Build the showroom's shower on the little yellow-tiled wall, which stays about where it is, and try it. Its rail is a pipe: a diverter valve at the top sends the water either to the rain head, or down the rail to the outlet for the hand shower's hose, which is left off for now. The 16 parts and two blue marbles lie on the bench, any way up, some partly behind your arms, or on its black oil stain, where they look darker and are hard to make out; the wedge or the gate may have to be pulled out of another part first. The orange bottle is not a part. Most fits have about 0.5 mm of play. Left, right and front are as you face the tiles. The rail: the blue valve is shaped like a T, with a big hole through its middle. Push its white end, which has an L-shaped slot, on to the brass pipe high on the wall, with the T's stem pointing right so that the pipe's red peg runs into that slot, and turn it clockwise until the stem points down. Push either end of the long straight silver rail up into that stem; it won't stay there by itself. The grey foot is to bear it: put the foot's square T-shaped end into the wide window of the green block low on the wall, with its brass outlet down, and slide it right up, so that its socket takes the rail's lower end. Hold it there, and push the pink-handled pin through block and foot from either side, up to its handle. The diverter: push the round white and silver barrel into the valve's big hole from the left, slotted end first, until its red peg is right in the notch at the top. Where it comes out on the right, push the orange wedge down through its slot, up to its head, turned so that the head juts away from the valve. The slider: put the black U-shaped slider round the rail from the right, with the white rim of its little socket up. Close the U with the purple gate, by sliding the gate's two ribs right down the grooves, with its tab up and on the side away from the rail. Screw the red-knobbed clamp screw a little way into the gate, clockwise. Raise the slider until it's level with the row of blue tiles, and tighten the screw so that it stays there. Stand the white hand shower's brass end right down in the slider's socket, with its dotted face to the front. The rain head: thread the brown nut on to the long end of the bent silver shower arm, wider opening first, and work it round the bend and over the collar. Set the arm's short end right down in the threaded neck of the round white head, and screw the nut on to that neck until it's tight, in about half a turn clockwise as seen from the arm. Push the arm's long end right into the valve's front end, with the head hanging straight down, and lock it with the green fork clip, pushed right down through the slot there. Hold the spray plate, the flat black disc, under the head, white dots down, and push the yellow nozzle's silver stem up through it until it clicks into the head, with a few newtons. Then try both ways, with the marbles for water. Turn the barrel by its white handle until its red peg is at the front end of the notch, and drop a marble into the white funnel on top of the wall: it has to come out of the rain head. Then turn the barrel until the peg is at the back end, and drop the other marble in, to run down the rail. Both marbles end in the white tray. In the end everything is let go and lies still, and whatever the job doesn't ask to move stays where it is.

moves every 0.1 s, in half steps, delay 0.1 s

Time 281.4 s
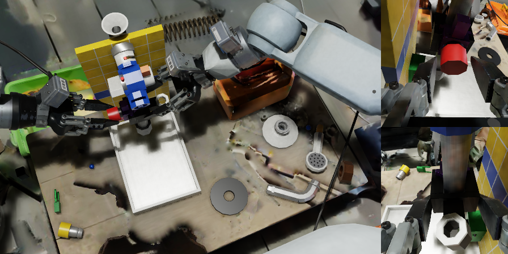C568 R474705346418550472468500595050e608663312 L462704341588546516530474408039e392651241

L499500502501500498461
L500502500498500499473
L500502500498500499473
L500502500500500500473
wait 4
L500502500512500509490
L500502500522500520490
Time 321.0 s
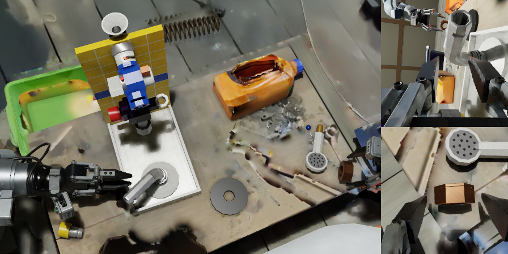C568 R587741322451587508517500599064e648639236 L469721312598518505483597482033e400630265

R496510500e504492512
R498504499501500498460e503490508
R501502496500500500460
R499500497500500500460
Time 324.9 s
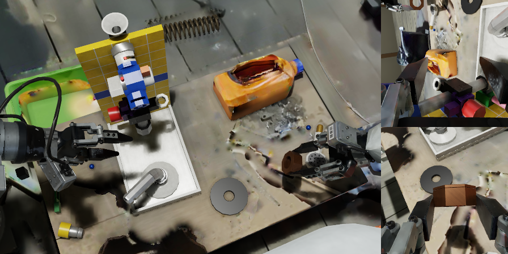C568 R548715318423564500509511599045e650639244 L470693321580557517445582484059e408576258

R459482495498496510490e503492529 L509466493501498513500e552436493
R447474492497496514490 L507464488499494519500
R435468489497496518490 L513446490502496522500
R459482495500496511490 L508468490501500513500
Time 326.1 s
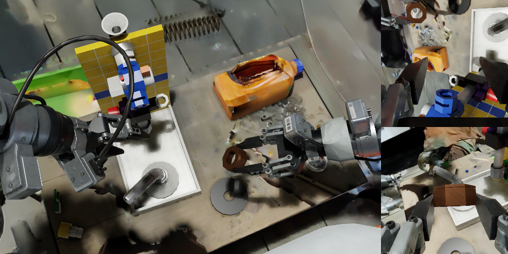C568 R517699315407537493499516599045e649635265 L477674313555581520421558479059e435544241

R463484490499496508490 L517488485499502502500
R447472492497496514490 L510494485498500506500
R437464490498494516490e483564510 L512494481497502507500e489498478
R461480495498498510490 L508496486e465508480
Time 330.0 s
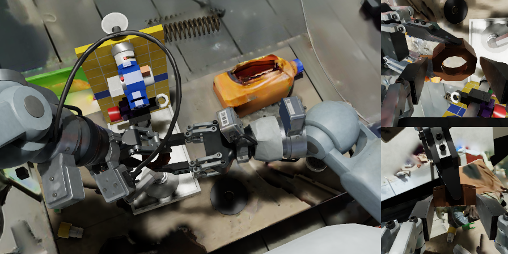C568 R483679310401505485486519597045e621686257 L486679310550585517418553479059e421551240

L500500500499500502460
L499500502499500502460
L499500502502500501460
L499498502502500501460
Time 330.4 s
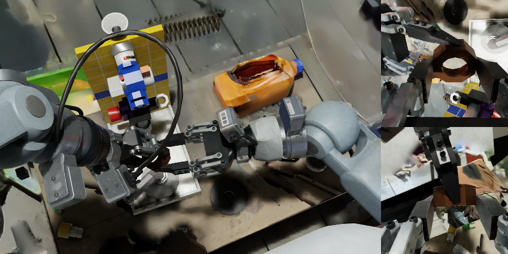C568 R483679310401505485486519597045e621686257 L486680310550585517418553478045e422551241

L499498502500502500460
L499498502500502500460
hold
hold
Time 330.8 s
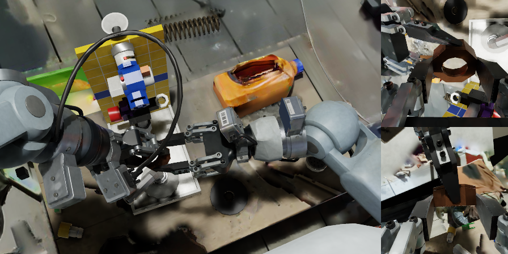C568 R483679310401505485486519597045e620686257 L486680310550585517418553478045e421551241

hold
hold
R500502500499500502514
R500502500499500502513
R500502500500500500511
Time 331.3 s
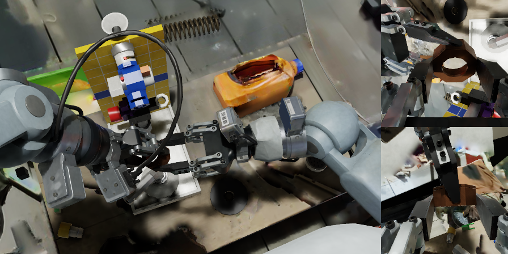C568 R483679310401505485486519597049e620686256 L486679310550585517418553479045e421551241

hold
hold
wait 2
R521500502
R535498505
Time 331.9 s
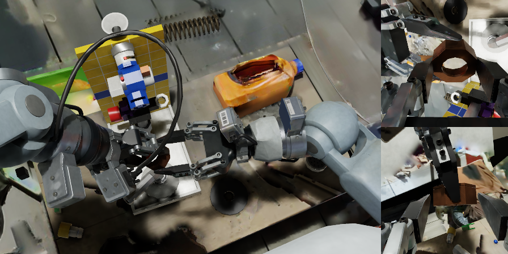C568 R484679310401505485486519597056e620686256 L486679311550585517418553479045e421551241

R538498508e504498480
R531498508e496504477
R527498508
R522500509
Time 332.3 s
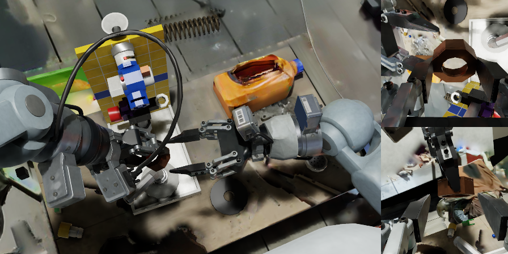C568 R490679311401505485486519597056e622685253 L486679311550585517418553479045e422551241

R519500506
R517500507
R511500504e492506493
R511500504e493508491
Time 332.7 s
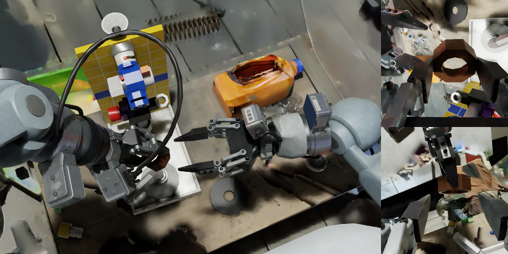C568 R493679311401505485486519597056e623684251 L486679311550585517418553479045e422551241

R513500505
R513502505
R507500505
R505500504
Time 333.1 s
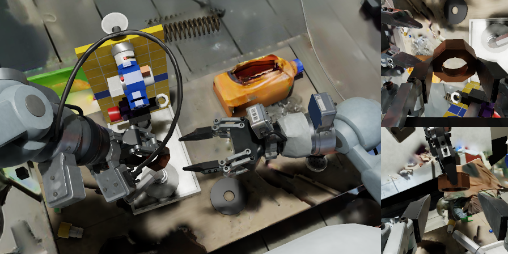C568 R495679312401505485486519597056e623684250 L486679311550585517418553479045e421551241

R503500503
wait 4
L493510495495488491490
L485520490487476484490
L479532483482472480490
L481532482483472478490
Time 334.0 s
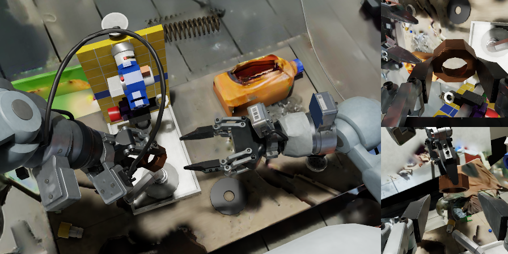C568 R495679312401505485486519597056e623684250 L484681310554582518425557468045e418554240

L481530482483472478490e447542492
L481530482482472480490e446544489
L481530482482472480490
L483530483485474479490
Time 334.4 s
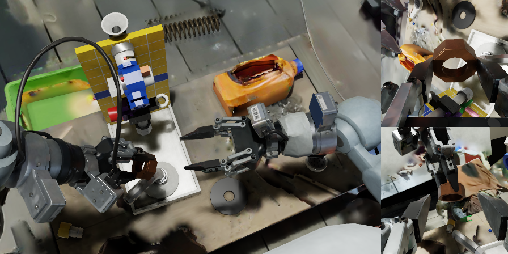C568 R496679312401505485486519597056e623684250 L480687308562575521442562447045e409561239

L483530483485474479490
L483532483483472478490
L483530483483472478490e453550477
L481530482482472480490e453552473
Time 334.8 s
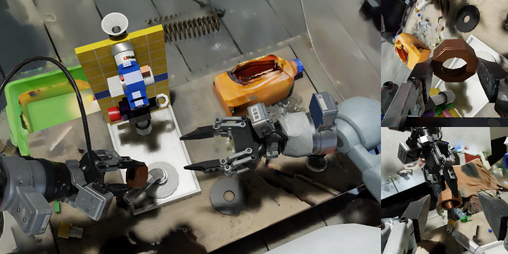C568 R496679312401505485486519597056e623684250 L476692306568568527464563431045e401569237

L481530484482472480490
L481530484485472479490
L481530484485472479490
L483530483483472478490
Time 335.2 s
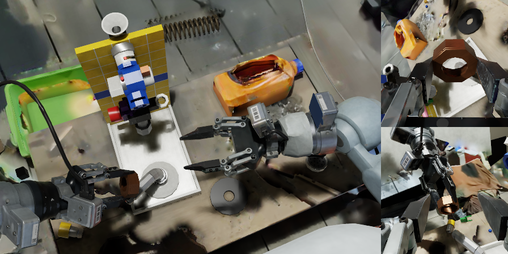C568 R496679312401505485486519597056e623684250 L472697303572561534488558420045e394578232

L483528484485472479490e464554462
L481530484484472481490e463558453
L483528484482472480490
L484528485485472479490
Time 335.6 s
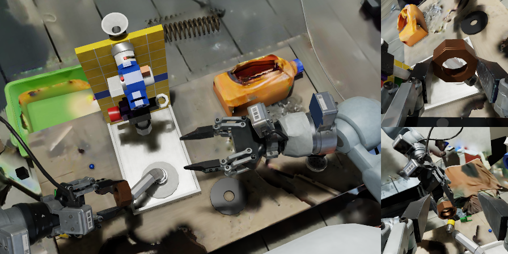C568 R496679312401505485486519597056e623684250 L469703301573554542514549414045e387587225

L483530483485472479490e475552460
L483532483483472478490e477556454
L485530488485472479490
L489530489484472481490
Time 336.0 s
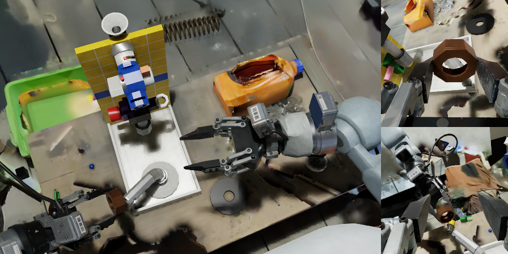C568 R496679312401505485486519597056e623684250 L465708298571549551538535414045e383597219

L494530489485474479490
L496530490485474479490e486554464
L498532495484474481490e489556463
L504524500488476482490
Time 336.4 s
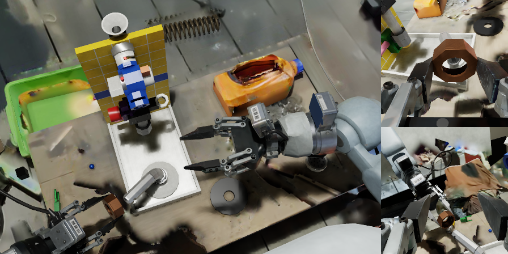C568 R496679312401505485486519597056e623684250 L463714297566545560558519421045e381605215

L507518499492484488490
L508514497494488489490
L511512500494488489490e496528488
L511514500493488491490e497530486
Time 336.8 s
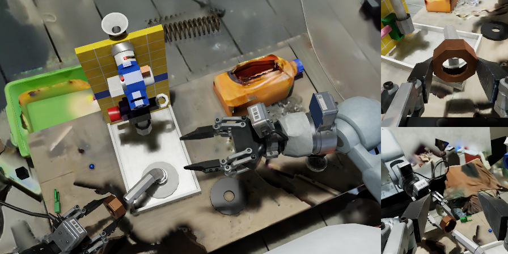C568 R496679312401505485486519597056e623684250 L464718298562543565569509428045e380610214

L506510500493490491490
L509508499495492491490
L511508500496492494490
L508506497497496497490e499514491
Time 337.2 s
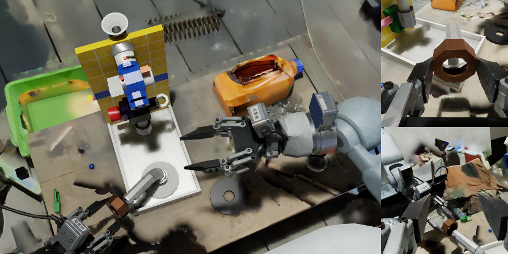C568 R496679312401505485486519597056e623684250 L464720299559543568575502433045e380614213

L510500496e499510487
L503498497
L503498497
L504498495
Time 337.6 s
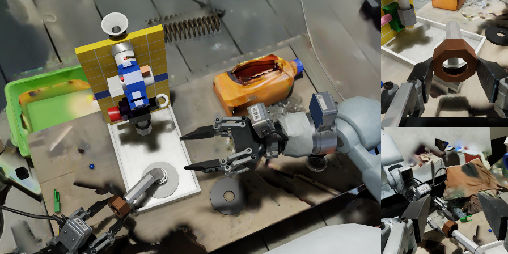C568 R496679312401505485486519597056e623684250 L465720299559543568575501434045e380616212

L503500497
L503498497
L503498497
L503498497
L503498497
L503498497
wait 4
L508500507498498499490
L515500517496498499490
L522502520
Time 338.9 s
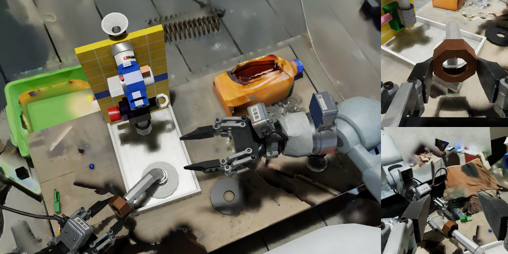C568 R496679312401505485486519597056e623684250 L466720300559543569576500435045e380616213

L520504519
L519508518e502516518
L516508519e501516513
L515508521
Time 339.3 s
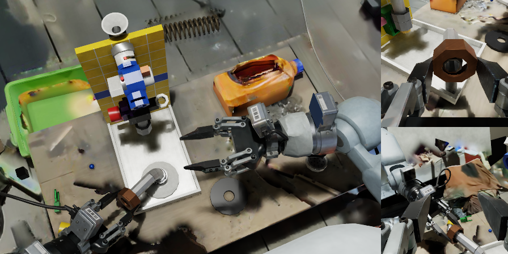C568 R496679312401505485486519597056e623684250 L470721303559543568576499435045e380618218

L516508524
L520508525
L518508524
L513506516
